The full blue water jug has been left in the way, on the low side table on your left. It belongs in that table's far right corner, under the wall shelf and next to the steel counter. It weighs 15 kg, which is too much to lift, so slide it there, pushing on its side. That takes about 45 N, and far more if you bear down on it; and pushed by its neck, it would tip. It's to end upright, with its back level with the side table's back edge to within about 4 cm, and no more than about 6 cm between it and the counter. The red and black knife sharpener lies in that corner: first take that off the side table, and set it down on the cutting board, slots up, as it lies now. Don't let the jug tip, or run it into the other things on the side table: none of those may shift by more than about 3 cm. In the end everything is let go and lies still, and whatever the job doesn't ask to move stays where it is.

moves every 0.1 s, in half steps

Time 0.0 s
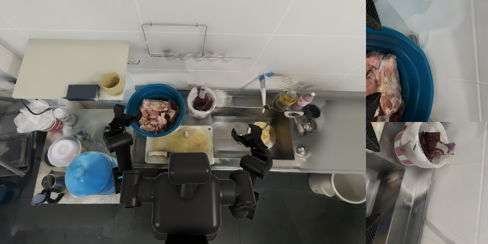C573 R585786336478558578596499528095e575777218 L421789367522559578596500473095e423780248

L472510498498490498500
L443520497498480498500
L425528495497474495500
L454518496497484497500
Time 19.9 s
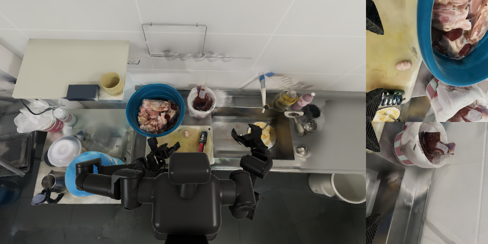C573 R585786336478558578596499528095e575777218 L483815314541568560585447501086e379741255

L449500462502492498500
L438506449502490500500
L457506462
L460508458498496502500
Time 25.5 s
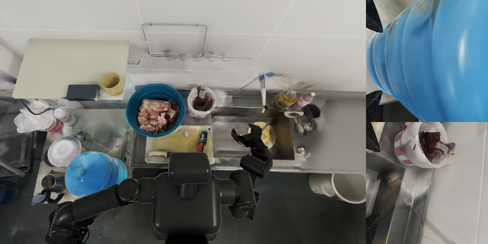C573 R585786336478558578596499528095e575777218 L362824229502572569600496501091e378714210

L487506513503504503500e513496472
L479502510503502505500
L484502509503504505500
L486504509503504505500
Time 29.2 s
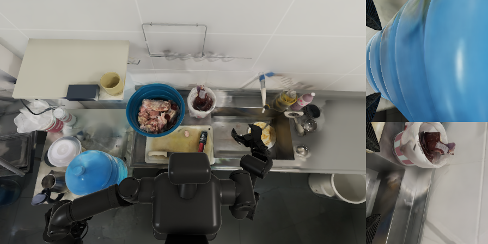C573 R585786336478558578596499528095e575777218 L359827235501574567600499499095e377712213

L498474672534506502500e484512542
L502480628524506501500e490508526
L497474692538508503500e484514544
L502480628527508500500
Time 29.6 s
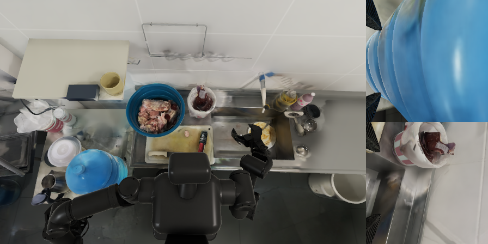C573 R585786336478558578596499528095e575777218 L359827237501574567600500499096e376711214

L494470652534506502500e489516528
L498476616526504502500
L496472659536506502500e489516530
L497478614525506499500
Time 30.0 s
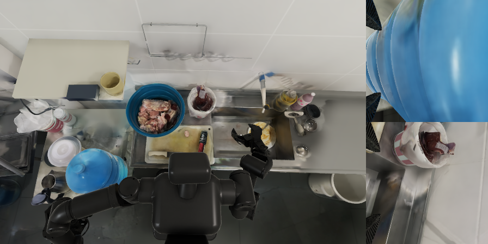C573 R585786336478558578596499528095e575777218 L359827238501574568600499499096e376711215

L495472638533506501500e493514523
L498478608526504502500e494512515
L493470673538508503500e489518528
L498480616524506501500
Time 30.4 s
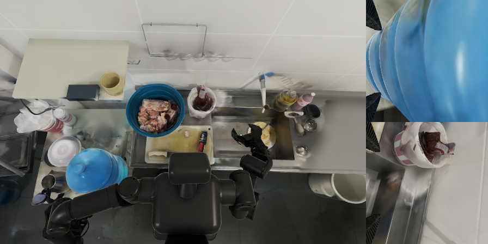C573 R585786336478558578596499528095e575777218 L359826238501573568600499499095e376711215

L496474645533506501500e492514525
L499480604524506501500e495510513
L495474667536508502500e491518529
L499482613525506499500
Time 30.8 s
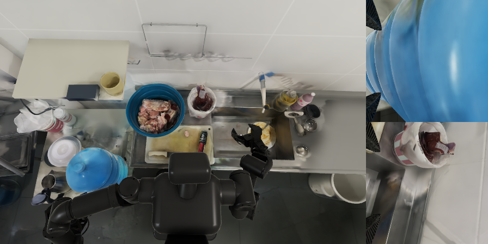C573 R585786336478558578596499528095e575777218 L359826240502572569600500498096e376712215

L496478624527504500500e493512521
L498482598522504501500
L497476631528506502500e493512523
L499484594520504501500e494508517
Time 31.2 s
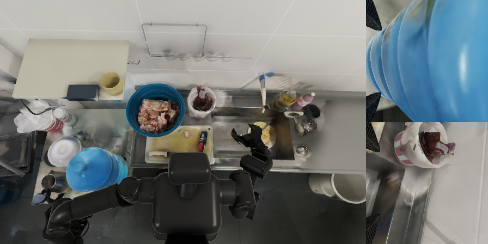C573 R585786336478558578596499528095e575777218 L359826239501573569600499499095e376711215

L496478643530506503500e492514527
L497484596520506503500
L494476616526504502500e493510521
L498482590520504501500
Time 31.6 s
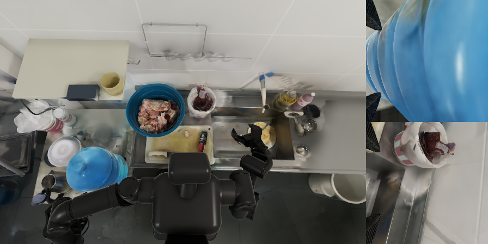C573 R585786336478558578596499528095e575777218 L359826241502572569600499498095e376712215

L494476624528506502500e493512521
L498482590520504501500
L497476620526506502500e493510521
L498482588518504502500e495506513
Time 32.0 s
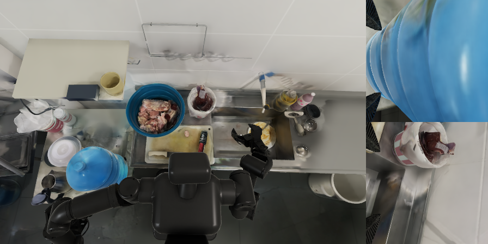C573 R585786336478558578596499528095e575777218 L360826240502572569600499499095e376712215

L494476632528506502500e493512523
L498484588520504501500
L494476616526504502500e494512519
L497482585518504502500
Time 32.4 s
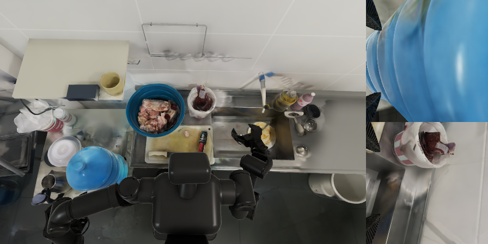C573 R585786336478558578596499528095e575777218 L359826241501572570600500499095e376712215

L496476616526506502500e493512523
L497482584520504501500
L496476606524506501500e494510515
L498484580518504502500
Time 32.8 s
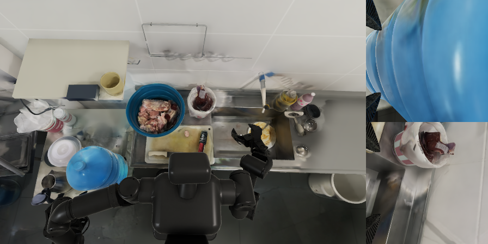C573 R585786336478558578596499528095e575777218 L359826242501571570600500499095e376712215

L495480610524506501500e494510519
L498484582518504500500
L494484589518506500500e493510523
L500500500500500500500
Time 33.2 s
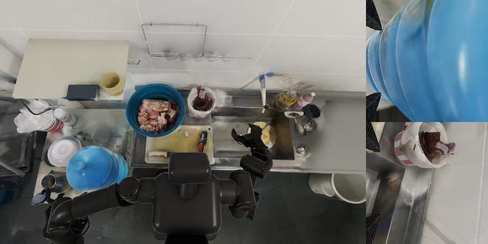C573 R585786336478558578596499528095e575777218 L360826240501572569600499499095e376712215

L500500500500500500500
L501500494
L503502478
L501502494
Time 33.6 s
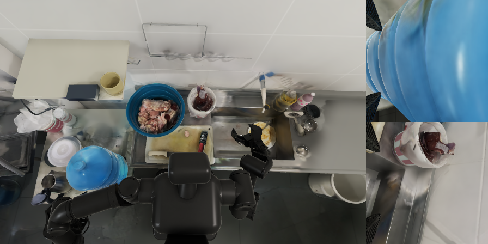C573 R585786336478558578596499528095e575777218 L360826240501572569600499499095e376712215

hold
L498498510502502500500e499500506
L495494532504504501500e494502519
L493494541506506501500e492502525
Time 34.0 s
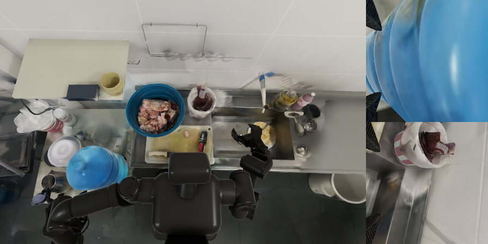C573 R585786336478558578596499528095e575777218 L359826243502571570600500498095e375712217

L498496528e495500513
L499498512
L499496512
L499496512
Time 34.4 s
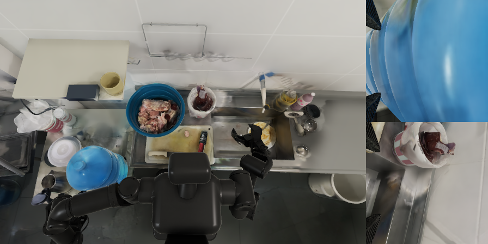C573 R585786336478558578596499528095e575777218 L359826243502571570600500497096e375712218

L499496512
L499496512
L499498512
L500498510
L500498510
L500498510
L500498510
L500498510
L500498510
L500498510
L497492549508500500500e492502525
L501486619518502500500e483506558
L507482651525502499500e482510568
L505482647525502499500e484512560
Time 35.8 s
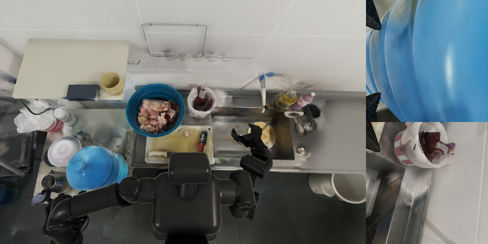C573 R585786336478558578596499528095e575777218 L360826241504571570600499495096e375712217

L505482647521502499500
L487486690522496503500e466512613
L523496649517510496500
L511492693523506497500e470516606
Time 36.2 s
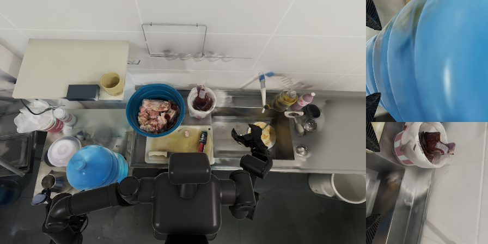C573 R585786336478558578596499528095e575777218 L357825241499572569600502499095e374712220

L529496644520512494500e484514560
L514488692530506496500e477516583
L520488638524506495500
L511482669531502499500e487518558
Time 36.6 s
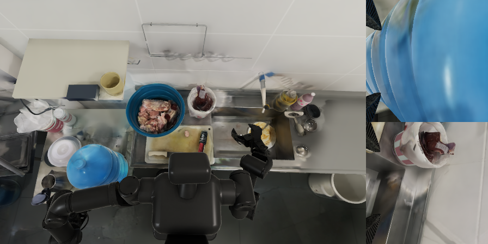C573 R585786336478558578596499528095e575777218 L358826242502574567600500498095e373712223

L514482628525504498500e492512533
L509478701539504499500e486520560
L515484633525506498500
L500474642533500501500e493516531
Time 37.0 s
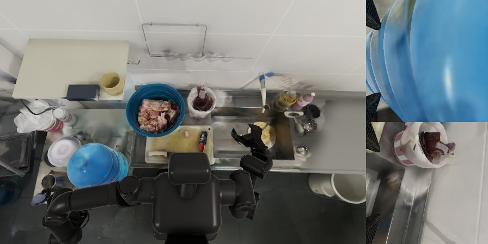C573 R585786336478558578596499528095e575777218 L359826247503573569600499496096e373712224

L502476634531502501500e494514525
L503484613523502499500
L496480651531500501500e492518537
L502484609524502501500
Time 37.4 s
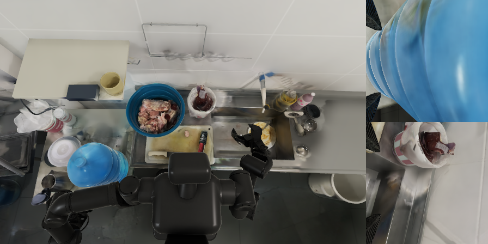C573 R585786336478558578596499528095e575777218 L360826246503573568600499496095e373711223

L495480655533500501500e492518535
L502484609523502499500e494512525
L495480657533500501500e492518537
L504484610523502499500
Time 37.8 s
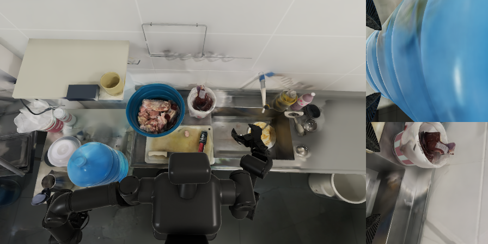C573 R585786336478558578596499528095e575777218 L360826247503572569600499496095e373712223

L495480640530500503500e493516531
L503484603522502501500
L496480645531500501500e493516529
L504484601523502499500e496510518
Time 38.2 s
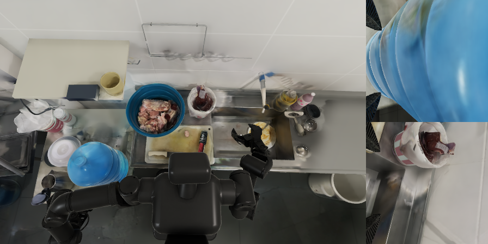C573 R585786336478558578596499528095e575777218 L360826247503572569600499496095e373712223

L495480647531500501500e493516529
L502486599520502501500e495510521
L496482645531500501500e493516531
L502484599520502501500e496510519
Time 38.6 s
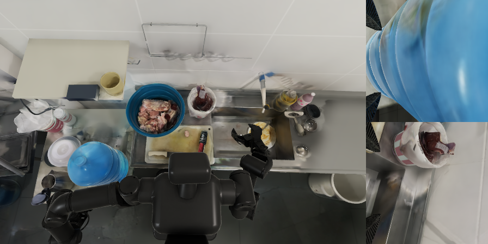C573 R585786336478558578596499528095e575777218 L360826248503572569600499496095e373712223

L494480644531500501500e493516531
L501484597521502499500
L494480616527500500500e495516523
L496482608524500501500e495514521
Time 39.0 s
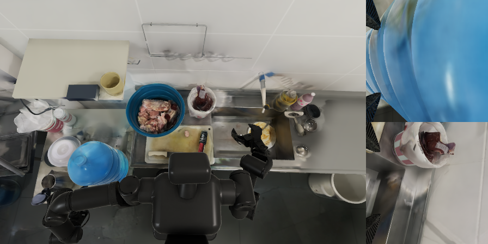C573 R585786336478558578596499528095e575777218 L360826250504571570600499496096e373712224

L496484608524500501500e495514523
L498486590520500501500e496512518
L492484634528500502500e493518529
L500486590520500501500
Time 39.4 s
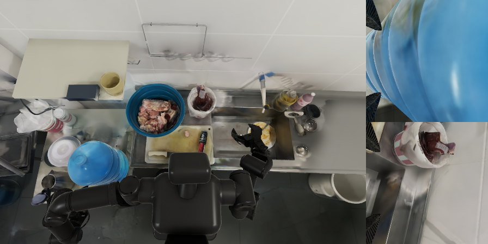C573 R585786336478558578596499528095e575777218 L360826250504571570600499496095e373712224

L492484617526498502500e494514525
L497486585518500500500
L491484621526498502500e494516527
L500486588518502500500
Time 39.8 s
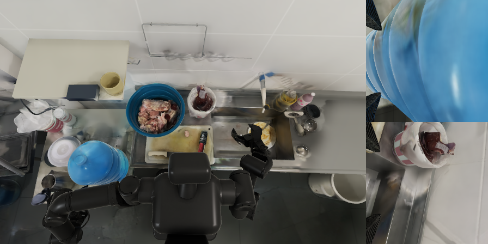C573 R585786336478558578596499528095e575777218 L360825250504571570600499496095e373712224

L495484614524500501500e494514525
L501488603522500501500e496512519
L498488627526500502500e494516527
L505492567513500499500e495510523
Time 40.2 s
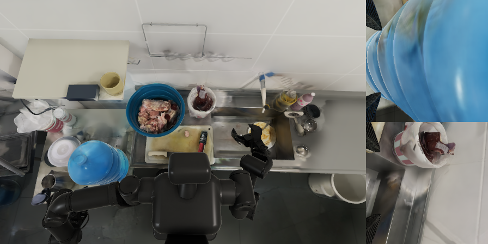C573 R585786336478558578596499528095e575777218 L359825249502571570600500497095e373711224

L500500500500500500500
L500500500500500500500
L489496495
hold
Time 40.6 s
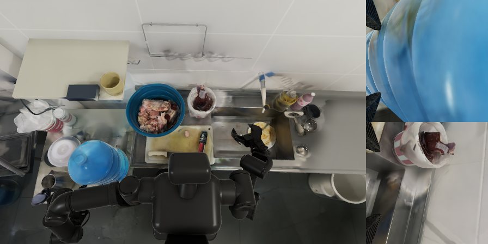C573 R585786336478558578596499528095e575777218 L359825252502570572600500497095e373712224

L497500495e501500494
L499502496
L502502502e497502512
L507504514498498500500e493504529
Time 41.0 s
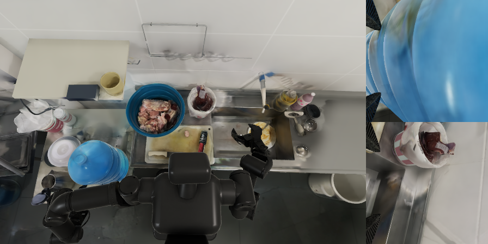C573 R585786336478558578596499528095e575777218 L359825252501570571600500498095e373712225

L510504519e492504535
L509500516e495504521
L503496515
L499496514
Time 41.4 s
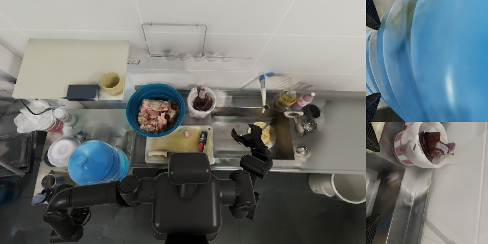C573 R585786336478558578596499528095e575777218 L360826252502572570600500498096e372713228

L499496514
L499496514
L499496514
L499496514
L499496514
L499496514
L499496514
L499496514
L499496514
L499496514
L499496514
L499494551510498500500e497506512
L501486619525500499500e498510518
L501478658535500500500e497514522
L500478644531500501500e497514522
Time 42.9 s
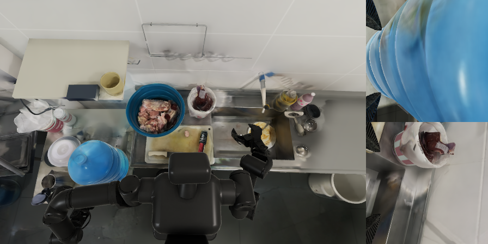C573 R585786336478558578596499528095e575777218 L361826250502573569600499498096e372712227

L495476692541500501500e495518532
L499476637531500501500e497514522
L492474707545500502500e494522536
L503478638529502498500e496516526
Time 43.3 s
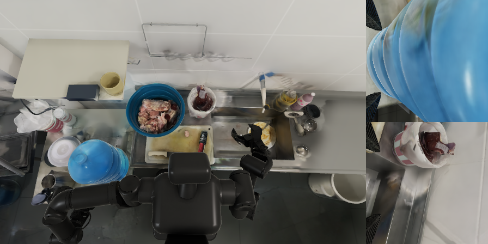C573 R585786336478558578596499528095e575777218 L361826250502573569600499498095e372711226

L494474698543500502500e494522536
L504478634529502498500e497516524
L497474713545500500500e493526539
L511480642531504499500
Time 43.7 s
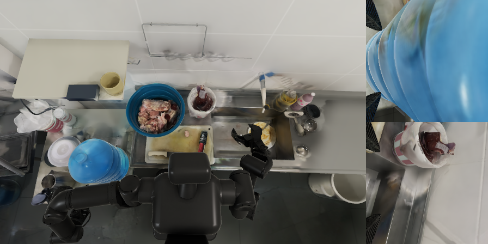C573 R585786336478558578596499528095e575777218 L360826252501572570600500499095e372712226

L506474674537502500500e494522534
L508476627529502498500
L501472656535500500500e495518532
L506478618527502500500e497512524
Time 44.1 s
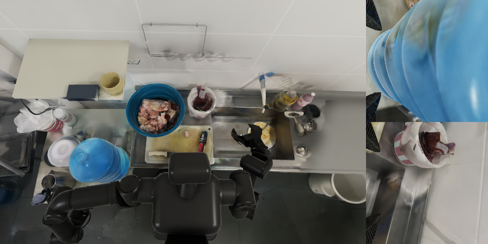C573 R585786336478558578596499528095e575777218 L360826252501572570600500499095e372712226

L505472686539502501500e493522539
L512480620525504498500
L499472641531500501500e495514530
L504476608525500499500
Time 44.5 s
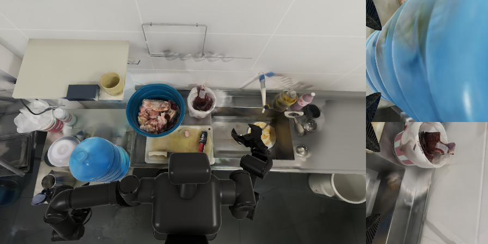C573 R585786336478558578596499528095e575777218 L360827255502570571600499498096e372713227

L498470645533500501500e495514530
L506476625527502500500e497512524
L503472659535502500500e495516532
L508478607523502499500
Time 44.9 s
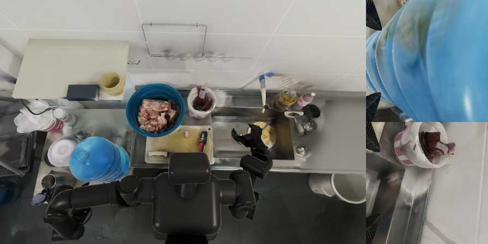C573 R585786336478558578596499528095e575777218 L360826256501570571600500499095e372712227

L501472640531500499500e495516530
L511478622527502498500e497512520
L510474656533502497500e495518530
L509482603523504497500e497512520
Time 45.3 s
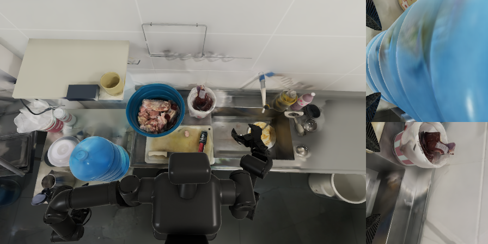C573 R585786336478558578596499528095e575777218 L359826255500570572600500499095e372712227

L507476649531502497500e495518532
L512482601521502499500
L503476620527500500500e496512526
L508480592521502499500e499506514
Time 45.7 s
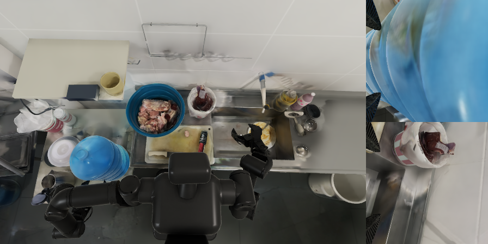C573 R585786336478558578596499528095e575777218 L361826258502568573600499498096e372713228

L497476612527500500500e498508516
L502480589520500501500
L499476613525500499500e497510520
L501480586519500498500
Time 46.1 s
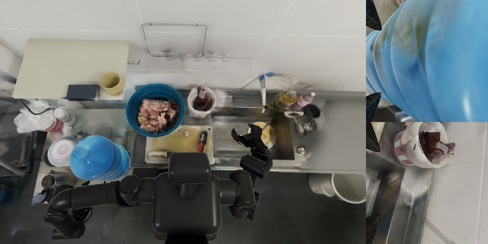C573 R585786336478558578596499528095e575777218 L361826258501569573600500498096e372713228

L495476620527500500500e497512524
L509480605523502499500e498510516
L505478630529502500500e497514524
L507484586519502498500e498510516
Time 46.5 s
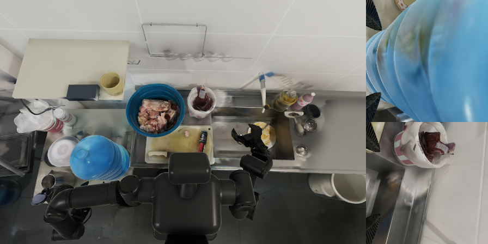C573 R585786336478558578596499528095e575777218 L360826258501569573600500499095e372712227

L506480628527502500500e496514526
L507486586519502498500
L499478602522500501500e497512520
L500482580518500500500e498508518
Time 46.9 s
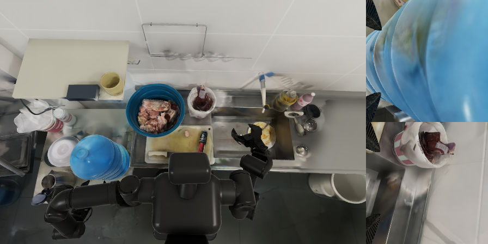C573 R585786336478558578596499528095e575777218 L361826259502568573600499498095e372713227

L497478614524500501500e496512526
L505484579516502500500
L499480602522500501500e497510524
L509484584516498500500e495516540
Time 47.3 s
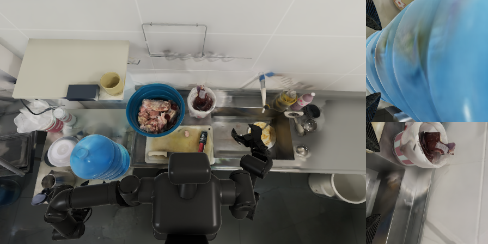C573 R585786336478558578596499528095e575777218 L360825259501568573600500499095e372713228

L500500500500500500500
L500500500500500500500
L494498501
hold
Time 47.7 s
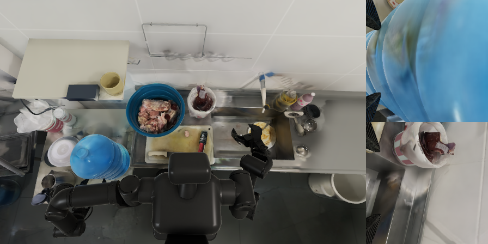C573 R585786336478558578596499528095e575777218 L360825261500566575600500500095e372713229

L495500497e502498490
L499498504e497506522
L511496517498494500500e492526570
L525502518496488499500e497552602
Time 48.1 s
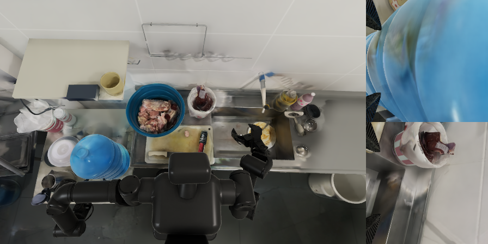C573 R585786336478558578596499528095e575777218 L361825261497568573600501503096e371716235

L531506517498490498500e504552581
L517504514500492498500e505540550
L506498512e505532542
L497494512e504528538
